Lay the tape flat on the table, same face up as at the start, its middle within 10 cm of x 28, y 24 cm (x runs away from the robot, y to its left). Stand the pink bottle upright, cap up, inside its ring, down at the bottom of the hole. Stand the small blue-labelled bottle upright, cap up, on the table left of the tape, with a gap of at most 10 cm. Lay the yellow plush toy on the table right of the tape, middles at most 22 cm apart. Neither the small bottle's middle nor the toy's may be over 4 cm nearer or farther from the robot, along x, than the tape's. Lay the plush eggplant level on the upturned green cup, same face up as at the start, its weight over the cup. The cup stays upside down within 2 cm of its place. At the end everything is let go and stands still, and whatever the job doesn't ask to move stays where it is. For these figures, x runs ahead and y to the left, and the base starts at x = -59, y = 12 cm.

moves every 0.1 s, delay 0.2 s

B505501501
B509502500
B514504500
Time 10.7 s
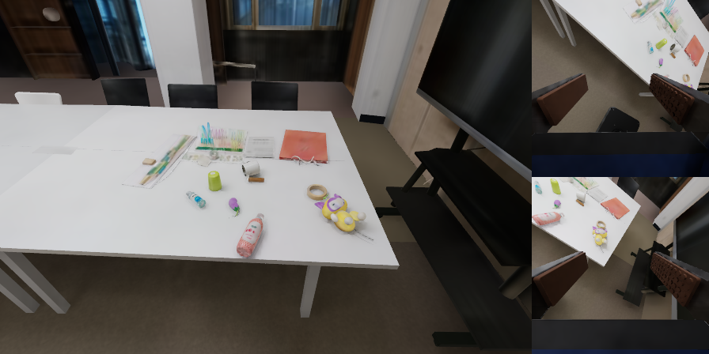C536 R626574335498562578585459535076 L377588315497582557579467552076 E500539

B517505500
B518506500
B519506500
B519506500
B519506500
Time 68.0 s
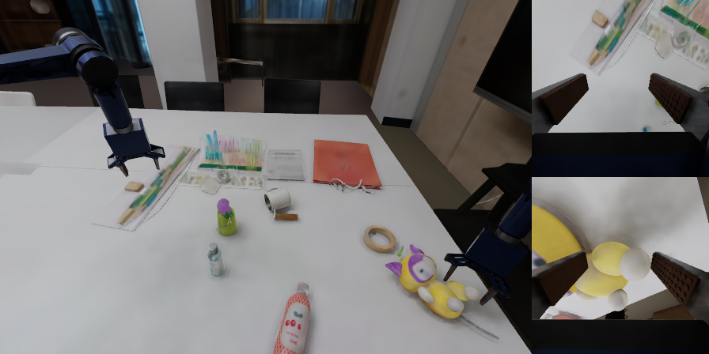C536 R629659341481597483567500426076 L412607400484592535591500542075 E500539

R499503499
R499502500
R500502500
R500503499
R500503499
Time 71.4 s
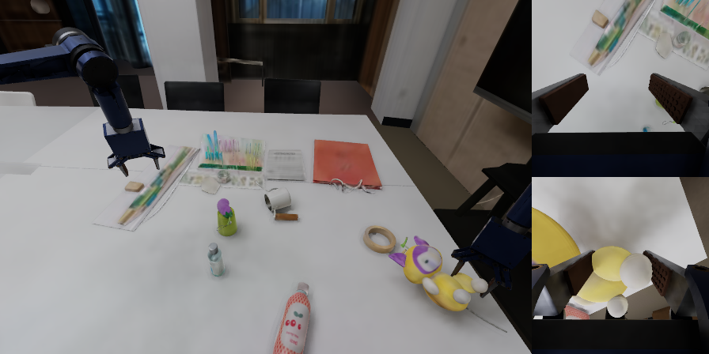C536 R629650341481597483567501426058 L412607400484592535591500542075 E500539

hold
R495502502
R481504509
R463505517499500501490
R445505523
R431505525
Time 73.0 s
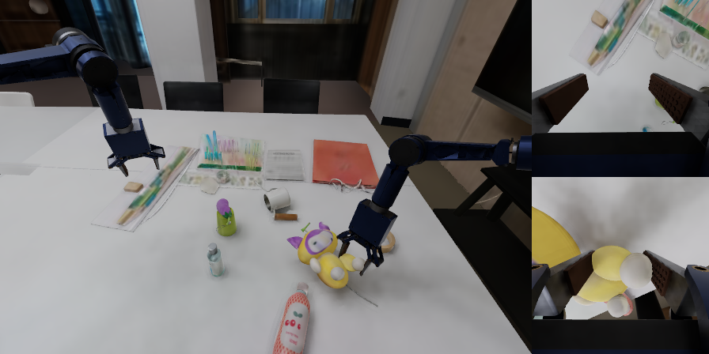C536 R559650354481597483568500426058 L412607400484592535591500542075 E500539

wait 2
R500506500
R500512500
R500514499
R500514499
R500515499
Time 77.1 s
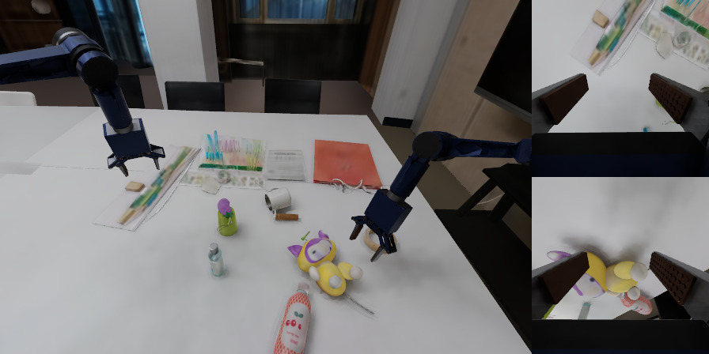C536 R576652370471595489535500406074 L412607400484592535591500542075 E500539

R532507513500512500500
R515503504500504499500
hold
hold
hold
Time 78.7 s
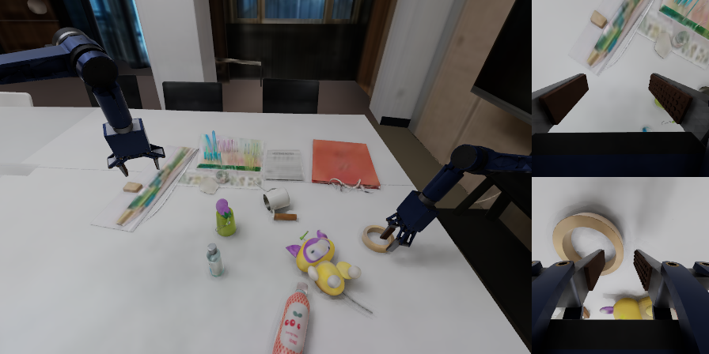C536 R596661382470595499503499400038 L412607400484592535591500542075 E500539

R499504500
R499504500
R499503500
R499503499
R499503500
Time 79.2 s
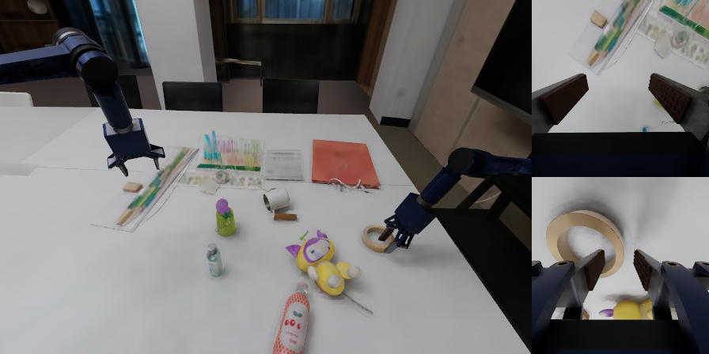C536 R595663382470595499503499400038 L412607400484592535591500542075 E500539

R500503500
R500503500
R499502500
R499502500
R499503500
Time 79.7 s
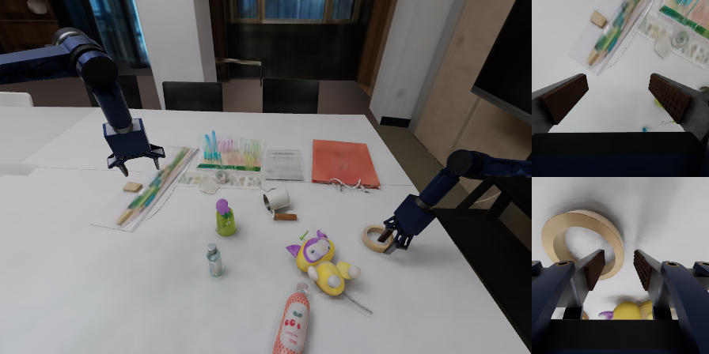C536 R595664382470595499503499400038 L412607400484592535591500542075 E500539

R499503500
R499503500
R500503500
R500502500
R500502500
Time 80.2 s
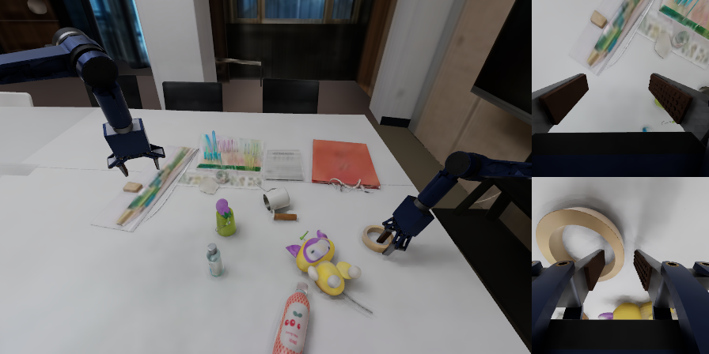C536 R595666382470595499503499400038 L412607400484592535591500542075 E500539

hold
hold
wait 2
R500500500500500500495
R500500500500500500495
R500500500500500500489
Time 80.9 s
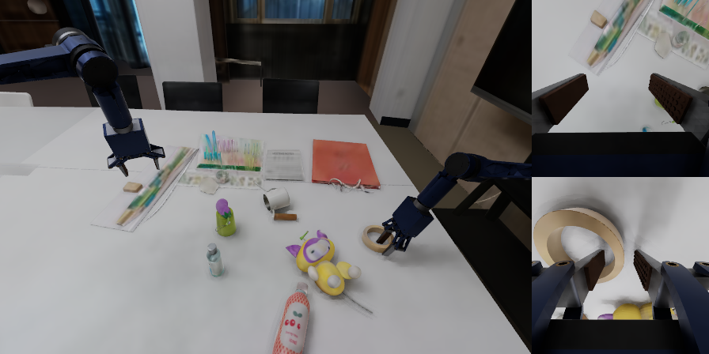C536 R595666382470595499503499400038 L412607400484592535591500542075 E500539

R500500500500500500489
R500500500500500500489
R500500500500500500489
R500500500500500500489
R500500500500500500491
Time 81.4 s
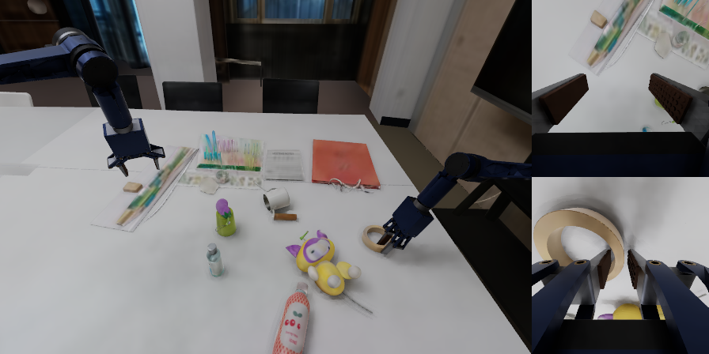C536 R595666382470595499503499400020 L412607400484592535591500542075 E500539

R500500500500500500491
R500500500500500500495
R500500500500500500495
R500494500500500500495
R500488500500500500505
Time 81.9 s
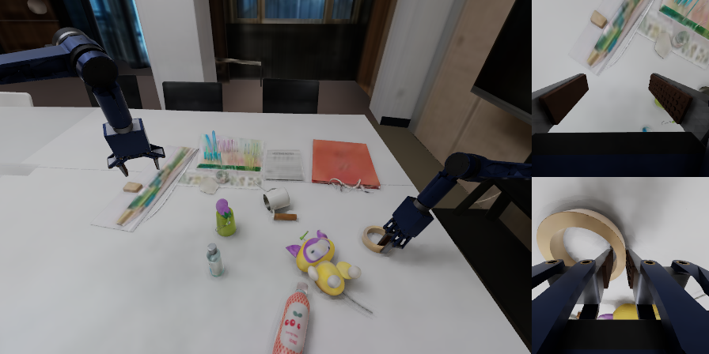C536 R595666382470595499503499400016 L412607400484592535591500542075 E500539

R500486501
R500486501
R500486500
R500492500
R500497501
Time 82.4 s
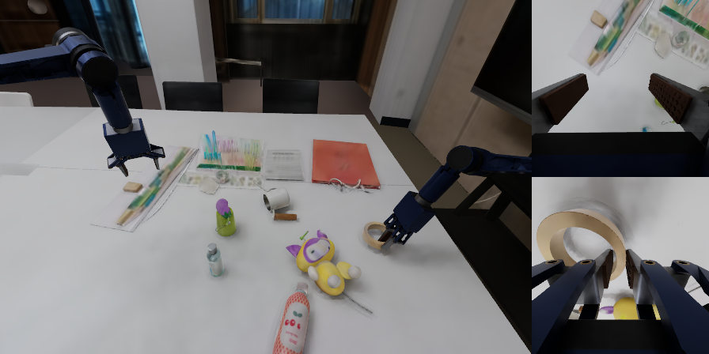C536 R594661382470595499503500400016 L412607400484592535591500542075 E500539

hold
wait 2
R482493501500498501500
R436474503499492503500
R389449499499485505500
R365431488500480504500
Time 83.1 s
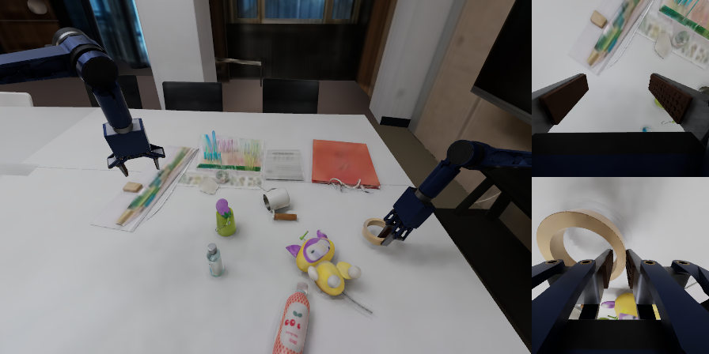C536 R589656382470595498505499400016 L412607400484592535591500541075 E500539

R372427474501479500500
R399436468502481497500
R439459476502488497500
R476484490501495499500
R495497498
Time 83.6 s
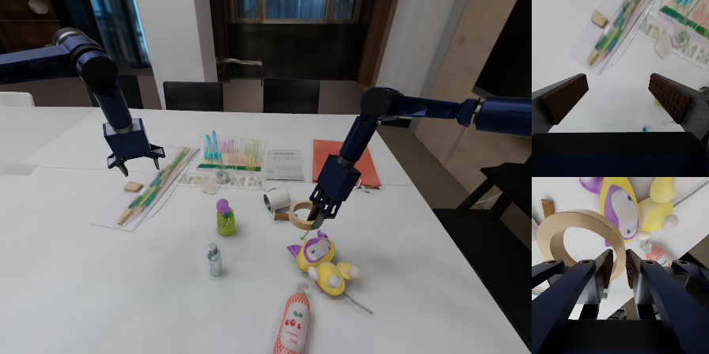C536 R530625369471595487537498407016 L412607400484592535591500542075 E500539

hold
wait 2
R493512499
R474541494501498499500
R453571482501495498500
R440584467500493499500
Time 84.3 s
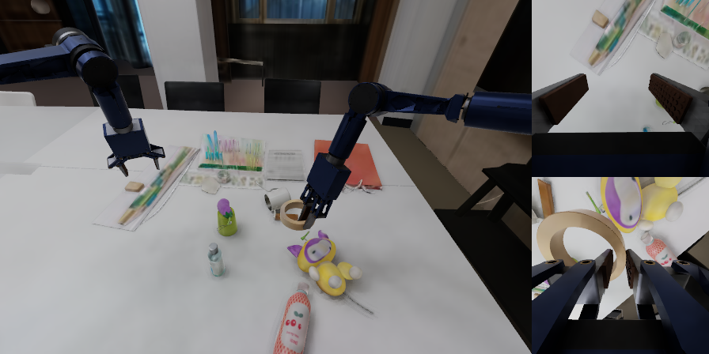C536 R525626368472595488538499408016 L412607401484592535591500541075 E500539

R443576460500494500500
R461551466500496500500
R484520484
R496504496
hold
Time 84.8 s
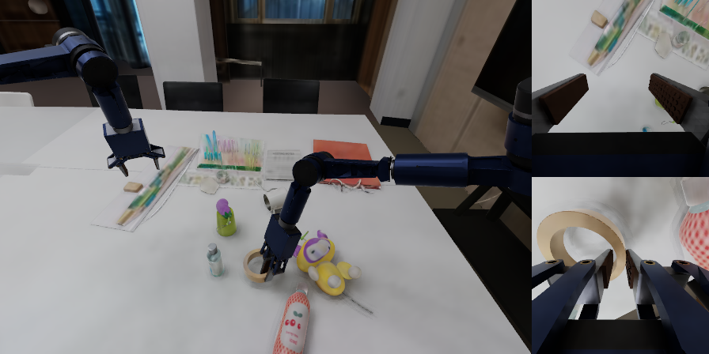C536 R501660352474596486547499412016 L412607400484592535591500542075 E500539

hold
hold
R500506500
R500512500499500501500
R500515499
R500510499
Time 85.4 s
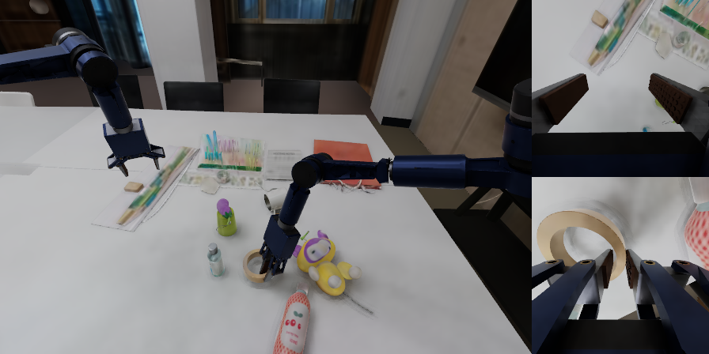C536 R501661353474596486547500411016 L412607400484592535591500542075 E500539

R499506499
R500505500
R500504499
R500503500
R500501500500500500520
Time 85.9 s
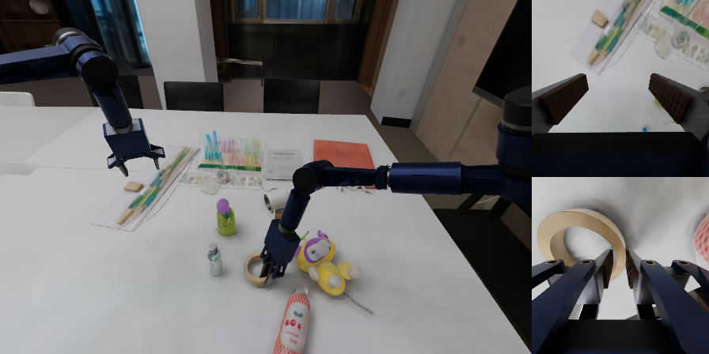C536 R501665353473595485546499411016 L412607400484592535591500542075 E500539

R500501500500500500520
R500500500500499500515
hold
hold
hold
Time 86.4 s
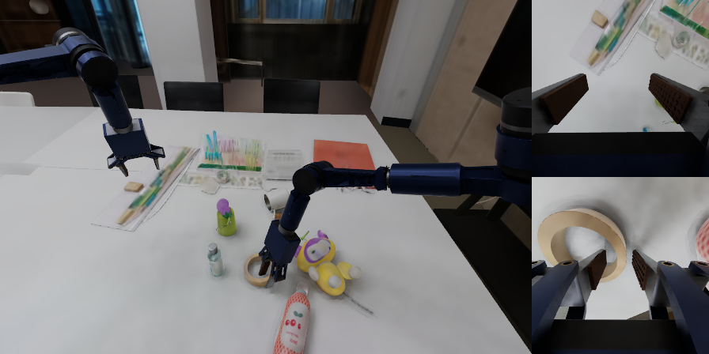C536 R501666353473595486547500412034 L412607400484592535591500542075 E500539

hold
R501495501
R503490501
R503488502
R503487502
R501486501
R500486501
R500486501
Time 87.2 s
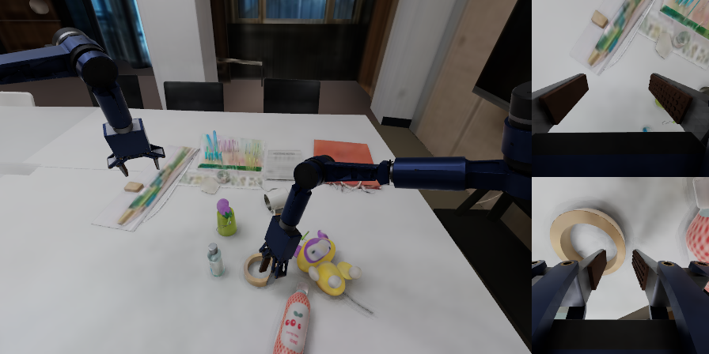C536 R502661353473595485547500412034 L412607400484592535591500542075 E500539

R501487501
R501487501500501500540
R500487500500501500540
R500486500500500500529
R500487501500500500510
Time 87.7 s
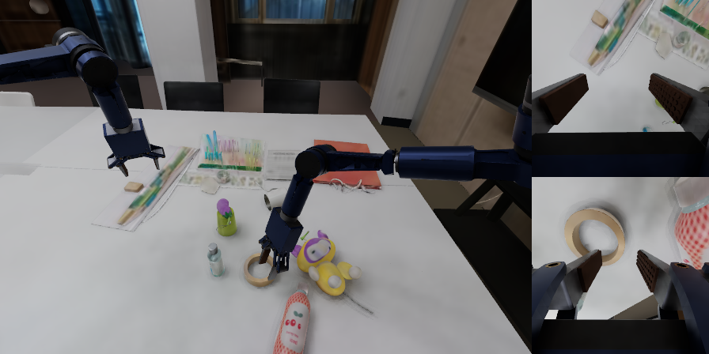C536 R502654353473595486547500412055 L412607400484592535591500542075 E500539

R500493501
hold
hold
hold
R501501498500498500500
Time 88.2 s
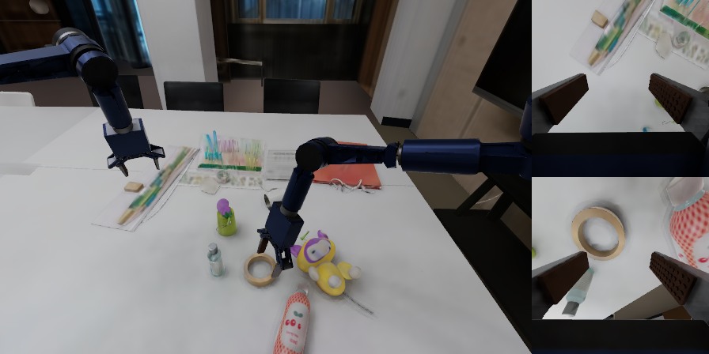C536 R502650353473595486547500412074 L412607400484592535591500542075 E500539

R505502492500493500500
R509502484499487500500
R513503478497482500500
R516503474497479501500
R517502471497477502500
R519501470496476503500
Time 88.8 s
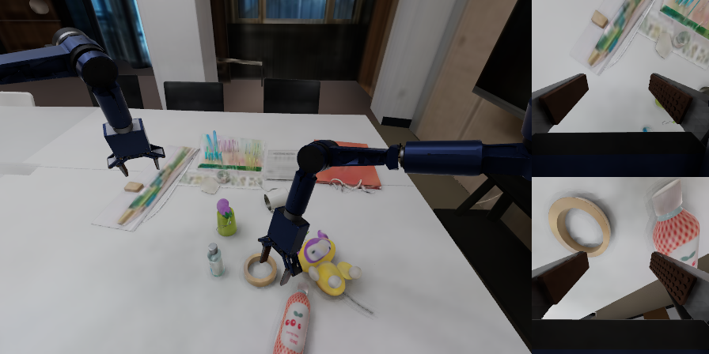C536 R507651346477595478566498425074 L412607400484592535591500542075 E500539

R518500470495476504500
R517499473495478504500
R514499477496482504500
R511499482497486503500
R507499489498492502500
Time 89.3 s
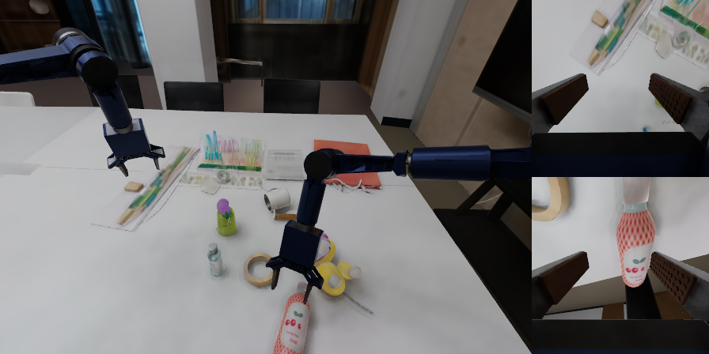C536 R516651331484591462592499460074 L412607400484592535591500542075 E500539

R502499496
hold
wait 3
R503505500
R506509500500501499500
R504511498
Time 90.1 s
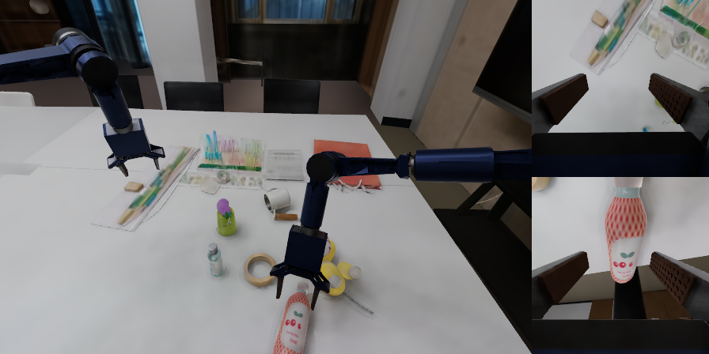C536 R519651327486590458595500470074 L412607400484592535591500542075 E500539

R501511496
R500512495
R499511495
R499510495
R499509495
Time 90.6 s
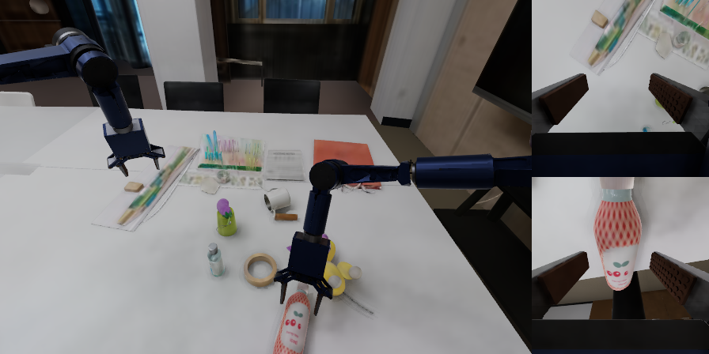C536 R521656326487590458595499468074 L412607400484592535591500542075 E500539

R499508496
R498508497
R498507497
R499506497
R500505497
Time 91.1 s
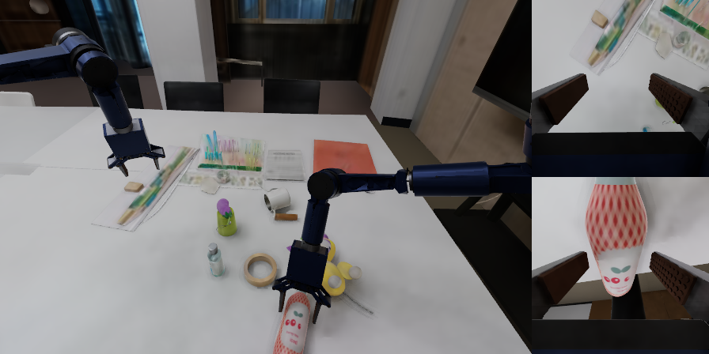C536 R521660324487590458595499469074 L412607400484592535591500542075 E500539

R499505498
R499505498
R499504498
R499503498
R500503498
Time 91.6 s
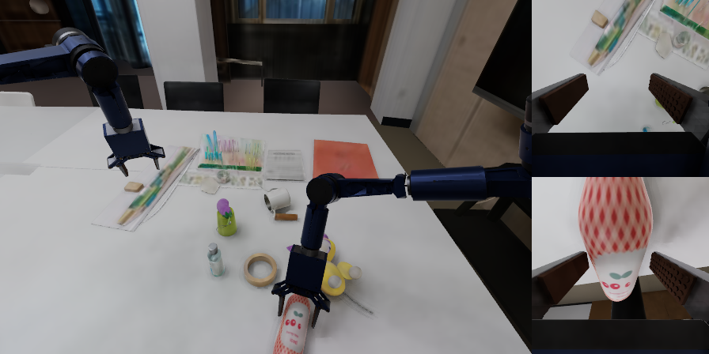C536 R520663322487590458595499469074 L412607400484592535591500542075 E500539

R500503499
R500502499
R499502499
R499503499
R499503499
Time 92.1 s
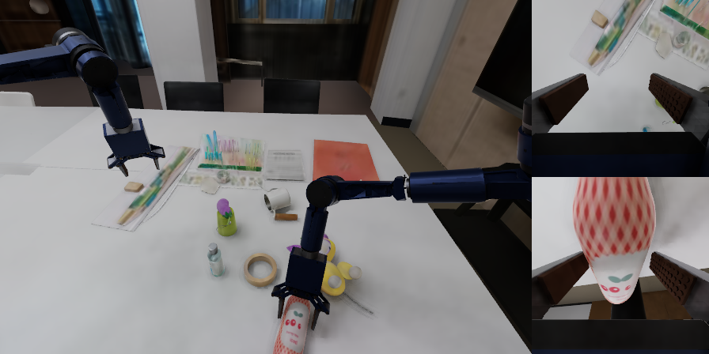C536 R520664322487590458595499469074 L412607400484592535591500542075 E500539

R500502499
R500502499
R500503499
R499503499
R499502499
